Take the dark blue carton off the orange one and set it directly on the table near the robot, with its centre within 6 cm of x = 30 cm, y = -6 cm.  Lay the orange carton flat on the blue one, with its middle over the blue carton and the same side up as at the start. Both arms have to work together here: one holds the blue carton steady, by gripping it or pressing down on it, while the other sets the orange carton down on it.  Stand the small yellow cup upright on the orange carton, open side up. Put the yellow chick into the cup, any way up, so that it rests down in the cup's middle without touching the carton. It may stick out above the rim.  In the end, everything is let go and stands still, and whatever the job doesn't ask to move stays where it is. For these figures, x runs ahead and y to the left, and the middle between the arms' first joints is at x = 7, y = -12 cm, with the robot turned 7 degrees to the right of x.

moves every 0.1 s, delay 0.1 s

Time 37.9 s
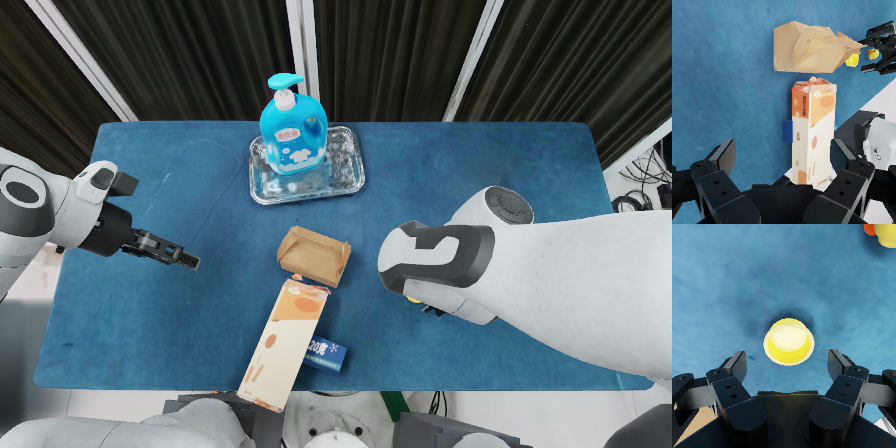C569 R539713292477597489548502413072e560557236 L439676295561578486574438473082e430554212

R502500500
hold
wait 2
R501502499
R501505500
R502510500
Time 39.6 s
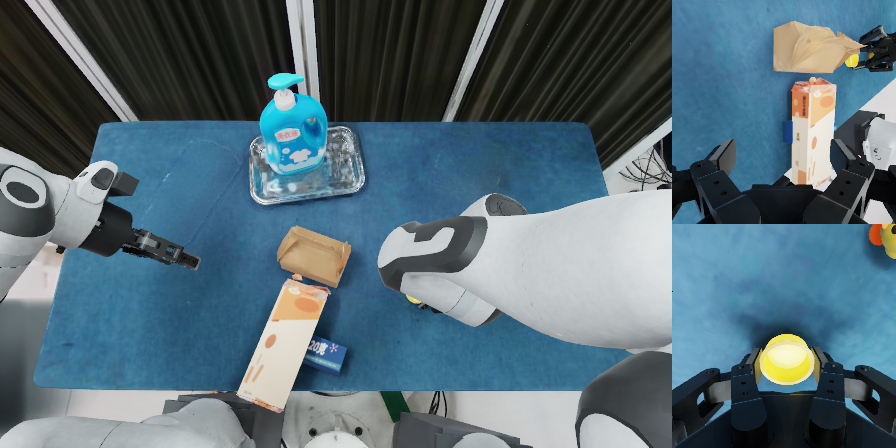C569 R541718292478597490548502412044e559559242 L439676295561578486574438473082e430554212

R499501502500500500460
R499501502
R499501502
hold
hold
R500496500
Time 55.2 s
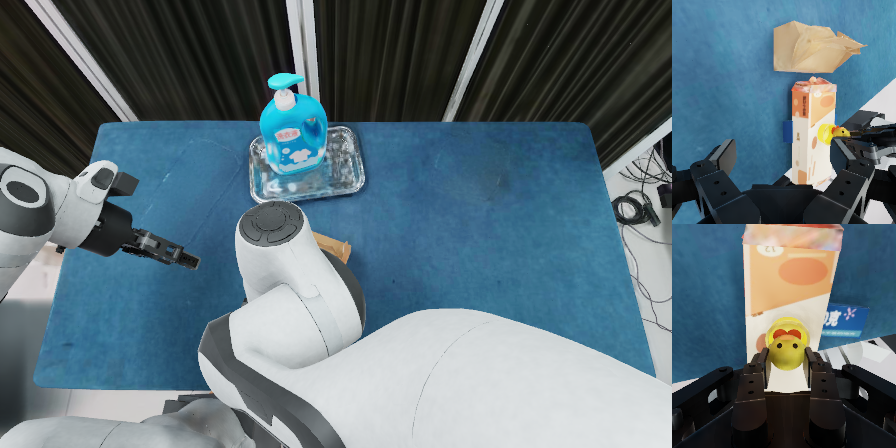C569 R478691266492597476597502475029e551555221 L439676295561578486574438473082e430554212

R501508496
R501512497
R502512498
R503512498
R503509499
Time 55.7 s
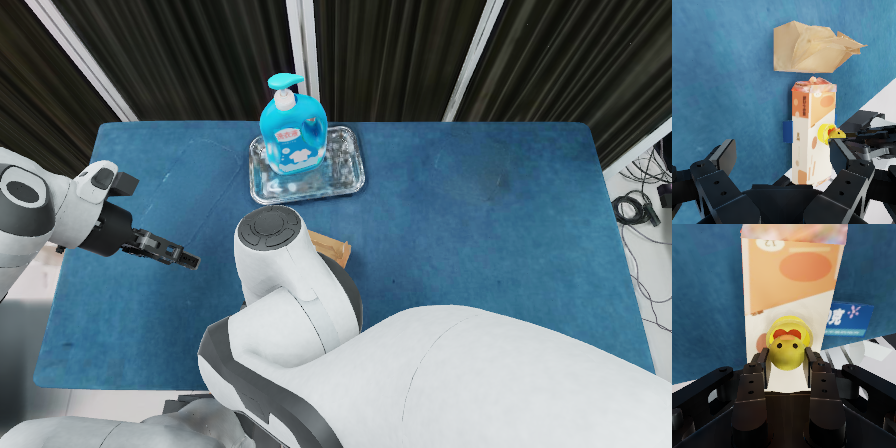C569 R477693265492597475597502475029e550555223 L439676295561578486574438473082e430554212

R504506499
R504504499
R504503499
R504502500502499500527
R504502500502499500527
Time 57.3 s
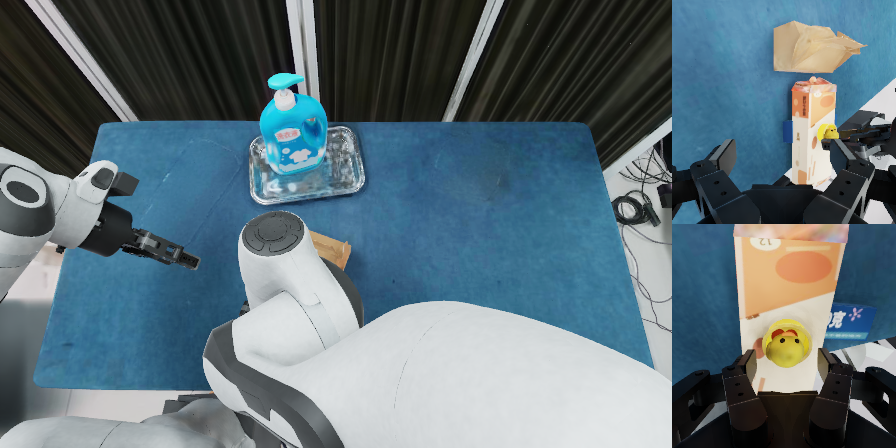C569 R478695265492597476597502474055e549555223 L439676295561578486574438473082e430554212

R501494501
R501489501
R503478501
R504466501
R512451502
R520440503
R528439505
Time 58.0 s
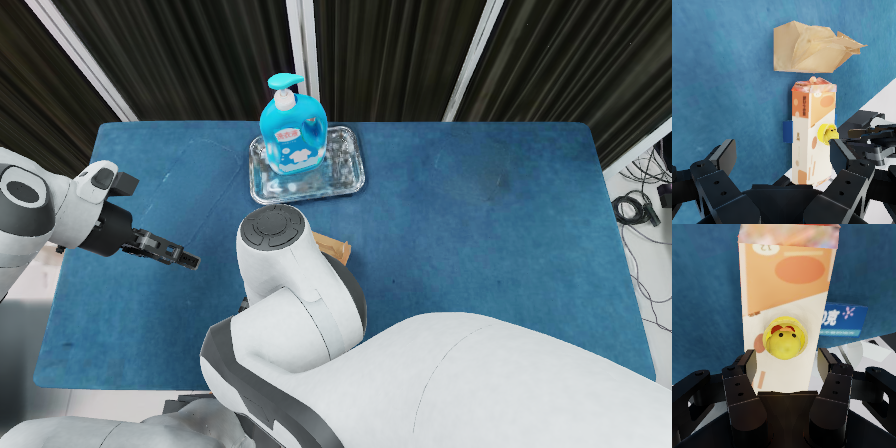C569 R480687267493597477597501474055e553554217 L439676295561578486574438473082e430554212

R533443505
R531456503
R528468501
R520481497
R514489495
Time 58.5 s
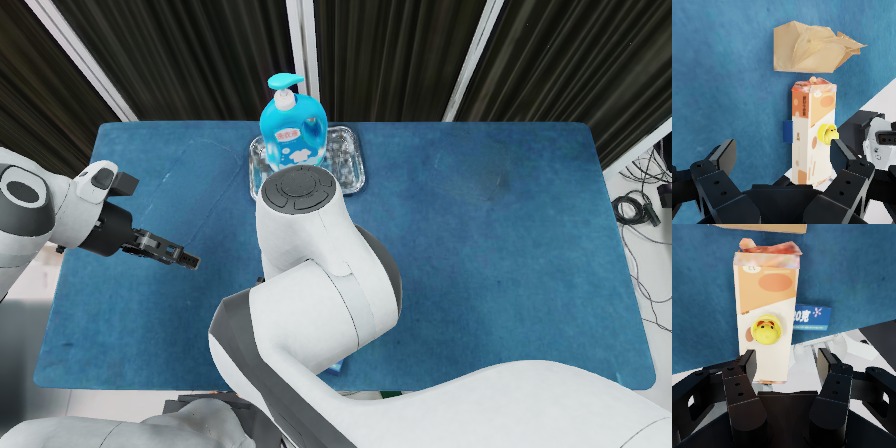C569 R487673270492597478597502474055e560553206 L439676295561578486574438473082e430554212

R509494494
R507495494
R506495495
R506494495
R506494495
R506494495
R506494495
R506494495
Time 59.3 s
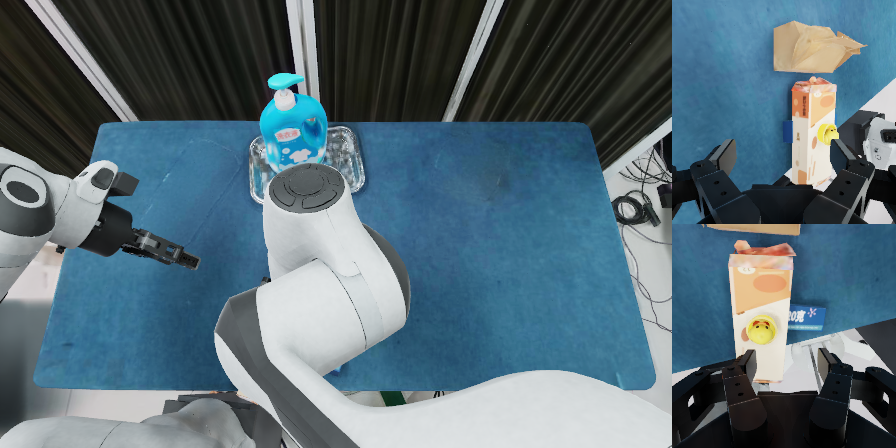C569 R489673269492597478597502475055e561553204 L439676295561578486574438473082e430554212

R505494497
R503495498
R502497499
R501499498
hold
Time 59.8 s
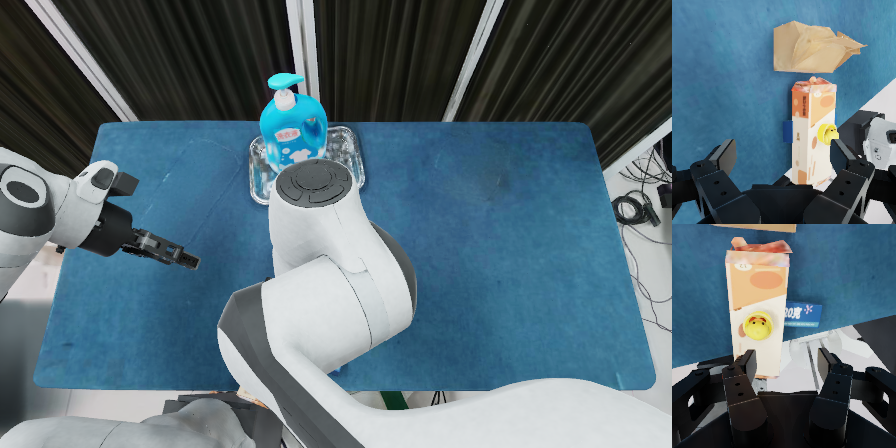C569 R490671269492597476597502475055e562553202 L439676295561578486574438473082e430554212

hold
hold
hold
hold
hold
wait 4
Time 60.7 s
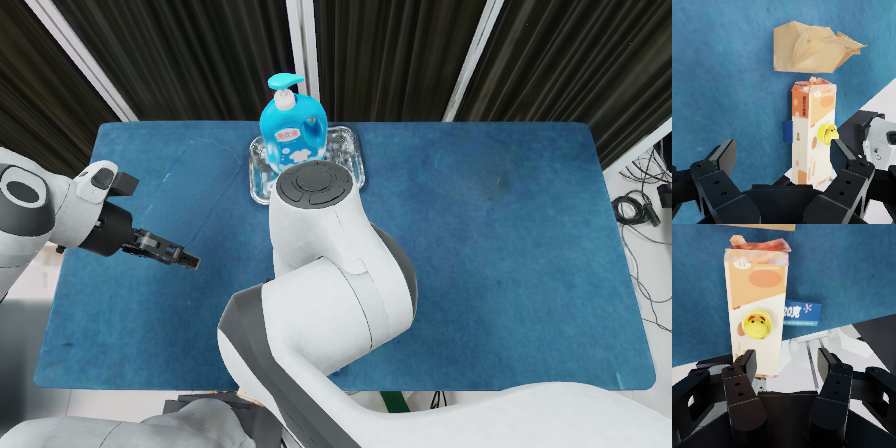C569 R490671269492597476597502475055e562553202 L439676295561578486574438473082e430554212

hold
hold
hold
hold
hold
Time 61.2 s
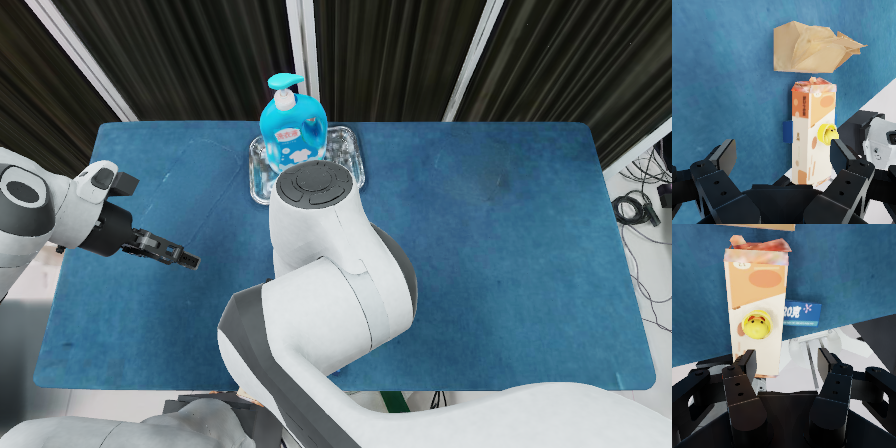C569 R490671269492597476597502475055e562553202 L439676295561578486574438473082e430554212

done
